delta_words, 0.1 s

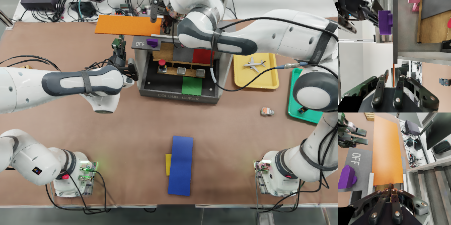R -33 669 676, -32 86 39, 12 -37 92, 0. L -219 680 599, 12 0 99, 0 100 0, 30. Camera 1042, -1 94 35, 100 1 0

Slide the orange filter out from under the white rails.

R right 2 down 1 near 1 open 1 L right 0 tipaway 0 close 1
